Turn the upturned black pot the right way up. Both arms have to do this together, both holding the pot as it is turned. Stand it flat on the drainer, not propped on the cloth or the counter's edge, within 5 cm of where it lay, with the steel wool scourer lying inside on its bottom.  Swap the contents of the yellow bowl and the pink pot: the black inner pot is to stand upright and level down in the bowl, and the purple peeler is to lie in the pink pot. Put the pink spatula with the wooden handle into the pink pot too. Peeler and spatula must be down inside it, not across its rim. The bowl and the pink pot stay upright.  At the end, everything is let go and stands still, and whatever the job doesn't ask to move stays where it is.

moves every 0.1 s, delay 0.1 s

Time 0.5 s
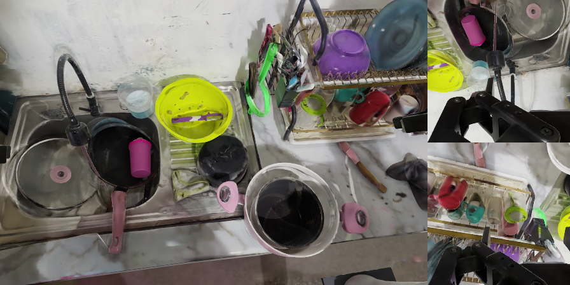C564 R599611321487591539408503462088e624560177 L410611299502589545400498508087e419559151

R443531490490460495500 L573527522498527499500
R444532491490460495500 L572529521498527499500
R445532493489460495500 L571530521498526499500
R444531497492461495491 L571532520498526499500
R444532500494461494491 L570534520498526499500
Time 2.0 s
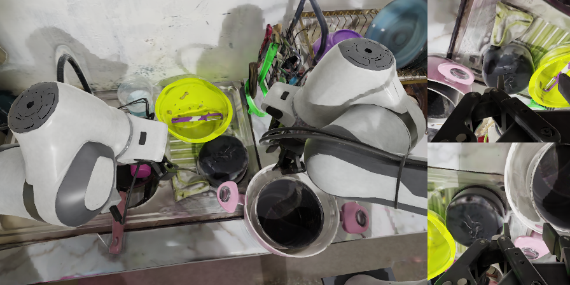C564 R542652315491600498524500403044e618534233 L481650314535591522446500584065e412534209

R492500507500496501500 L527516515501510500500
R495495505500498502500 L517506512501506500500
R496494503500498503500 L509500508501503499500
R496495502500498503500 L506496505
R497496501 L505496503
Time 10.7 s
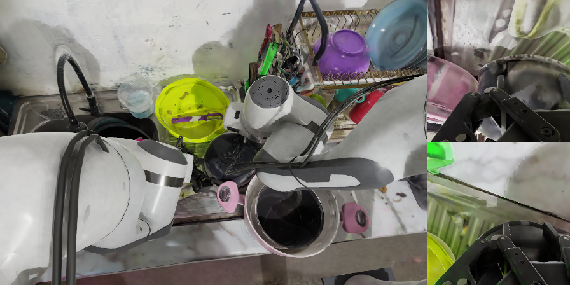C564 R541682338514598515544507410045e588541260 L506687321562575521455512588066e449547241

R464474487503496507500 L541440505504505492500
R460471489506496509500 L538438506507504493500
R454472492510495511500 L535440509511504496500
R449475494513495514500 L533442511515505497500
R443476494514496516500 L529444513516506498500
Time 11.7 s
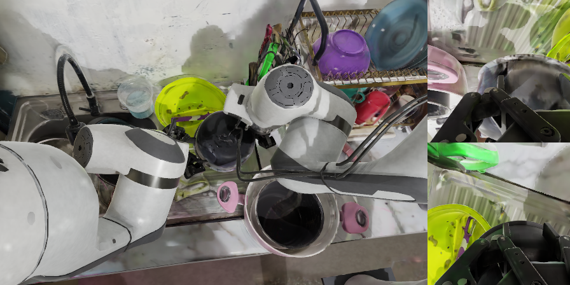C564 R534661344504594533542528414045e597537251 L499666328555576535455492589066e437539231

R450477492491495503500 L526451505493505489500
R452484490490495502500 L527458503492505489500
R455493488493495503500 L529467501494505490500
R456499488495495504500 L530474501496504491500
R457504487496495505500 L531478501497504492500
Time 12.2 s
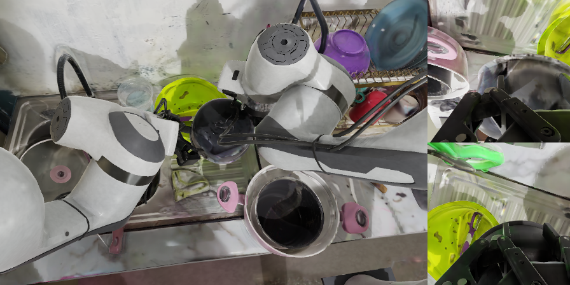C564 R532652346507596525542520412045e598536250 L497656329558576530455499589066e430537227

R458506487497495506500 L532480501498504493500
R458505488497495506500 L532480502498504493500
R458505489497495506500 L532479503498504493500
R458505489497495506500 L532479503498504493500
R458504489498495506500 L532479503499504493500
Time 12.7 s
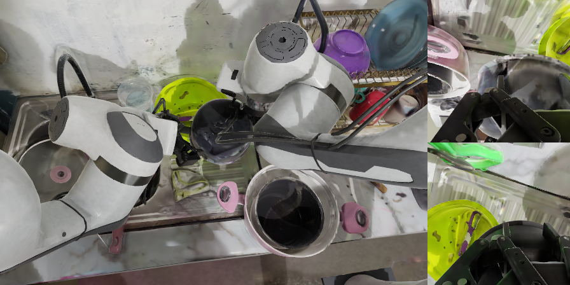C564 R532652345507597524542519412045e597536250 L497656329558576529455500589066e429536227

R458504489498495506500 L532479504499505493500
R458504489498496506500 L532479504499505493500
R456499481496498508500 L528475497499508492500
R453495473495501510500 L524470491499511490500
R448487457492505514500 L516464476498515488500
R445479443491507518500 L510458464498519485500
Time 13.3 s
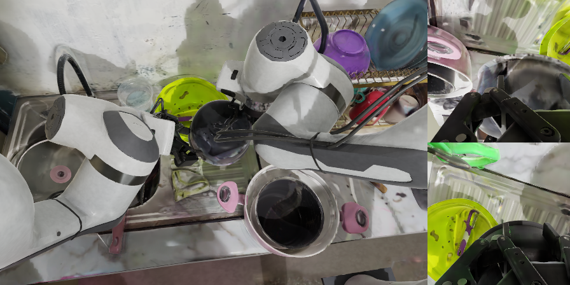C564 R531652343506597522540517410045e598536249 L495656328560575527457502590066e427536226

R443471430488510523500 L505454452498522482500
R443465421487513527500 L503451442497524480500
R447462422486513531500 L504450442497523478500
R452462428486513532500 L506451444496521478500
R458464440485510534500 L510454453495518477500
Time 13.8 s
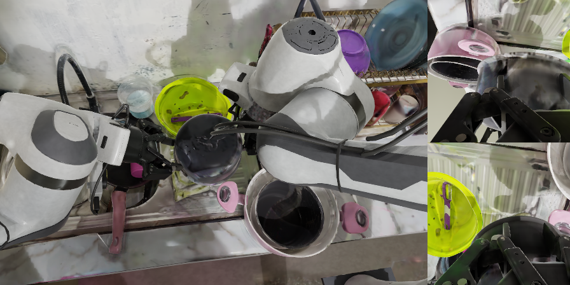C564 R523645323488599506523509403045e607534241 L486648314574566512475510596066e413534216

R462467451485507535500 L512458461493514478500
R466471463486505537500 L514463472493510478500
R469474471487503537500 L515467479494508479500
R471476476488502537500 L516471485494506479500
R472477479488502537500 L516473489494504479500
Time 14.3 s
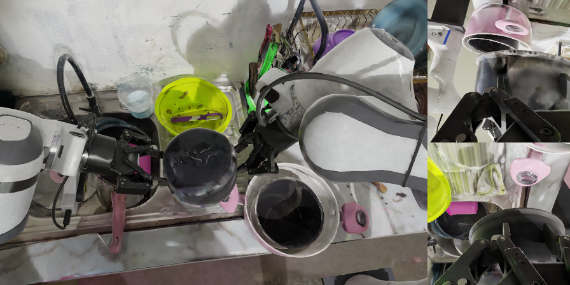C564 R518638307452587488512493401045e622535233 L482640303588548500489521597066e404535210

R473478483489503537500 L516475493494502479500
R473478485489503537500 L516478496493501479500
R474479488489504537500 L516480498492500480500
R475479489488505536500 L516482499491499480500
R476479491486506535500 L516484500489498481500
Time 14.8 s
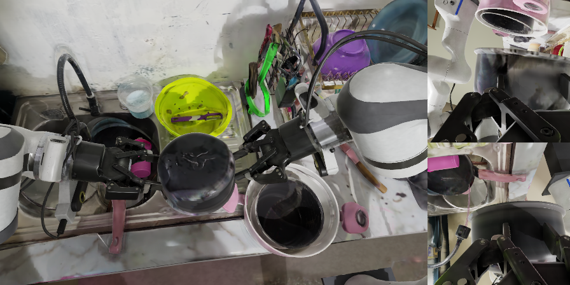C564 R516634302420556480512482402045e632537237 L481635299596528498493531595066e404535212

R477480493484507533500 L515485500486498481500
R477482494475508527500 L514487501476497483500
R477487496466509522500 L513489503466496484500
R478493498456508513500 L513490506452496487500
R478498498447507506500 L512490508443496489500
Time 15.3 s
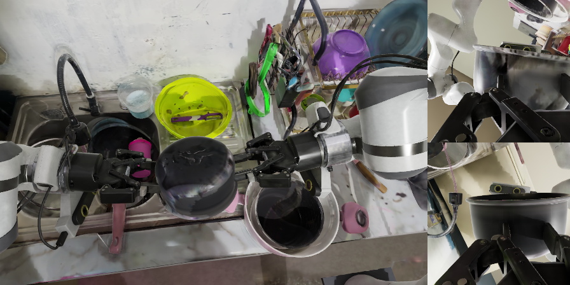C564 R514629300403516480510455411045e632538244 L481632296600509499496556583066e407535218

R478499497441505501500 L511491509437496491500
R477498496438505499500 L511492508434497492500
R477496495436505497500 L512493507433497493500
R478494495436506496500 L513494505432498493500
R480492497436507495500 L516494503432498494500
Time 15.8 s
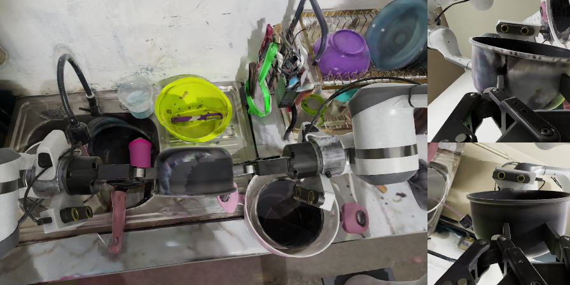C564 R513630299401500486503403477045e624537249 L479631297600500504499600509066e409535221

R481492498436507494500 L518494502431499495500
R483492500435506491500 L520494503431500495500
R484491501435505490500 L521492503431501496500
R485491502435505488500 L523491503431501496500
R487491502435504486500 L525490503431502497500
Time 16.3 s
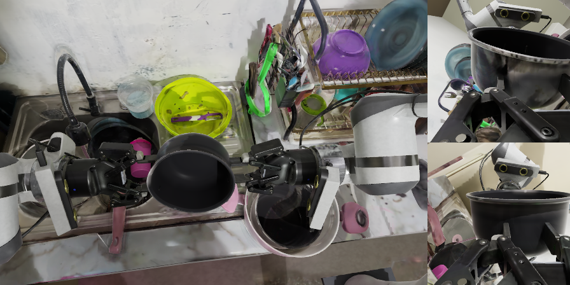C564 R513630300400500493496415552045e628537248 L479632298600502509504576435066e409535220

R489492503439504483500 L527489505435502498500
R491494504442504479500 L529487506440502500500
R493495505457503474500 L532485509454502503500
R494496505469502470500 L533481512467501505500
R495498505481500466500 L534479513478500507500
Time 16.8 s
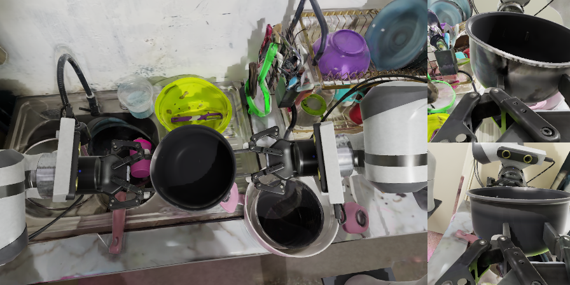C564 R515628303402517495490471595045e638539242 L481635299599512509507511401066e409535218

R496502504488498465500 L534477514484500508500
R498508504493497464500 L534476515488499509500
R499514506496497463500 L535475517490499509500
R499518509498497463500 L535475519491498509500
R499521512500497463500 L535476521492498509500
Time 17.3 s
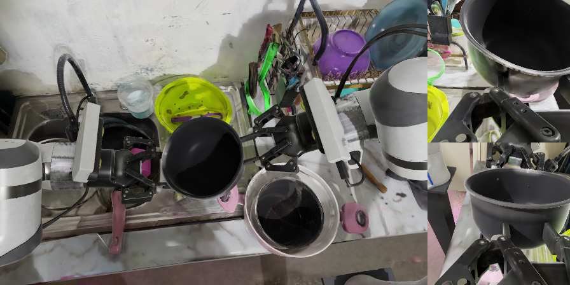C564 R520626309417555491482489598045e639540233 L486637302595529509512492401066e408535213

R497523515501496464500 L536478523492497509500
R496523518501495464500 L538480525492497510500
R495523522501494466500 L541484527492496510500
R494523525501493467500 L544487530492496510500
R493523528502492469500 L548492533492495509500
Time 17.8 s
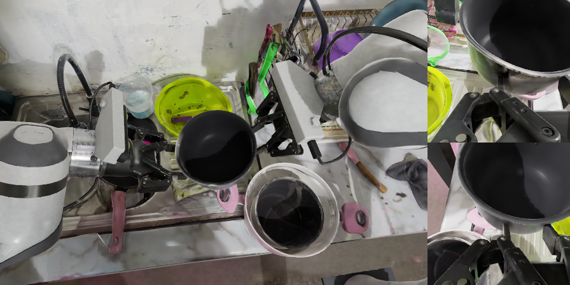C564 R527632318449586493476493597045e626536231 L492638307588546513522485403066e409535211

R492524530502491471500 L550497536492495509500
R490524530503490475500 L551503537492496508500
R489524529503490478500 L552506537493496508500
R486521525503490483500 L551508536494496506500
R484519522503491487500 L550508534495496505500
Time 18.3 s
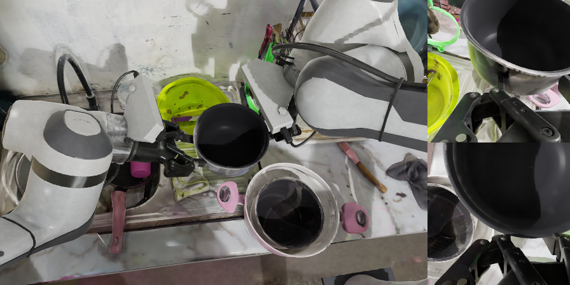C564 R536641330485599496466499594045e612534240 L500641315580558516533481407066e417534217

R477511513501493493500 L543504527496498503500
R473506503500495497500 L538496522
R471504496498497500500 L533489519
R469502492498497502500 L530485517500501497500
R468501491498498503500 L529483515501501497500
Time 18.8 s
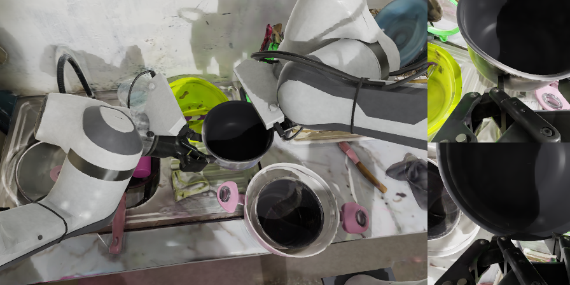C564 R540644336496600498461500592045e605535245 L505647319576563516537479409066e424535223

R468501490498497503500 L529483515500501497500
R468502490498497503500 L529483515500501497500
R468502490498497503500 L529483515500501497500
R468511492498498503500 L529489517500501497500
R468520495498498502500 L529495519500501497500
R469534498498498502500 L529505523500501496500
R469545501498498502500 L528513526501502495500
R470553501498498502500 L530519528501502494500
R471558501498498503500 L531522528501502493500
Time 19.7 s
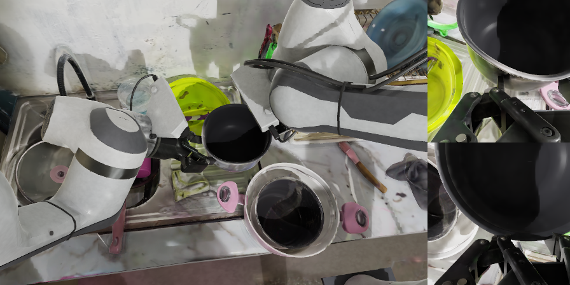C564 R540651338499600498461502592045e602536248 L505652320574565516538479410066e427536226

R471550499498498504500 L531515526501503492500
R476546496494498502500 L537514525497503490500
R481542494490498500500 L541513524494503488500
R482542496493498502500 L545515525497502489500
R482543498496497504500 L546520526501502491500
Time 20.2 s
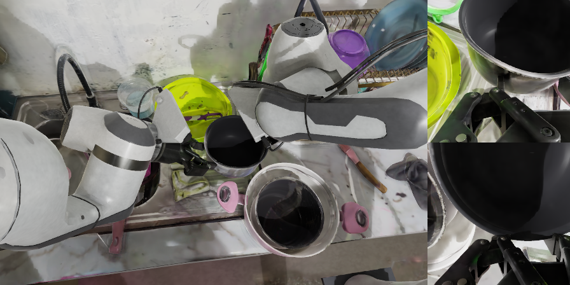C564 R543667339503600493463508592045e594538256 L507665322576564512537473411066e435540236

R479540500503497509500 L546519527509501495500
R477537500509497512500 L545517527515502497500
R475537496511497513500 L544518525517502498500
R474538492510496513500 L544520522516503498500
R469537487505496510500 L539519518512503496500
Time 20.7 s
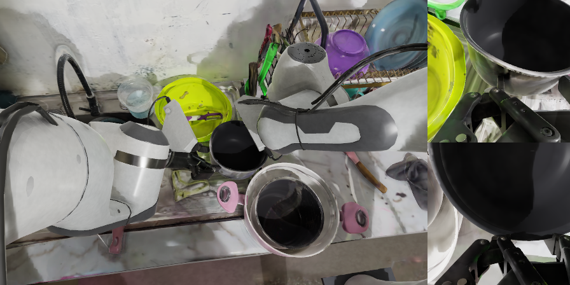C564 R546680342498600500462499593045e590541261 L510677325575563518538481409066e443545243

R465534485502496507500 L535516516508503495500
R462529485500496504500 L532511515505503494500
R460523485498496503500 L530505516503502492500
R461519485497496503500 L530500516502502491500
R460515487497496503500 L530496518502502490500
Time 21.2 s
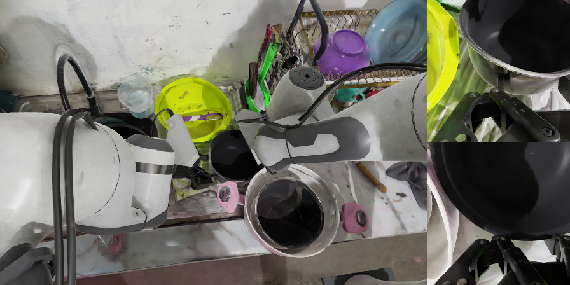C564 R545690340495600502463496593045e586544265 L509688323573565520538485409066e448550248

R460512488497496504500 L530492519502502490500
R460511488497496504500 L529491519502502490500
R461510487497496503500 L529490518502502490500
R462510486497496503500 L529491518502502491500
R462509486497496503500 L530490518502502491500
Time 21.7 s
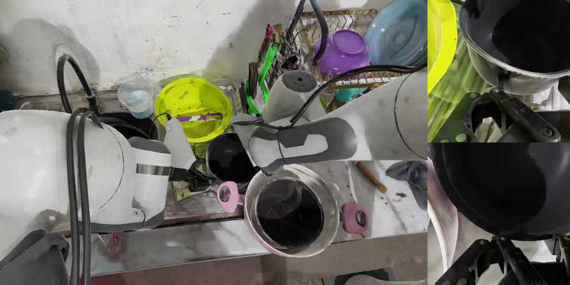C564 R543694339496600500462498593045e584545267 L508691322574565519538483409066e449551250

R464508486497497503500 L531488518502502491500
R465509486497497503500 L532486518502502491500
R466509486497497503500 L532485518503502491500
R466509486497497503500 L532485518503502491500
R466509486497497503500 L532485518503502491500
R466509486497497503500 L532485518503502491500
R466509486497497503500 L532485518503502491500
R466509486497497503500 L532485518503502491500
R475509489497497502500 L521491512502501494500
R483509492498498501500 L509497506501500497500
R489509494 L501501501501500500500
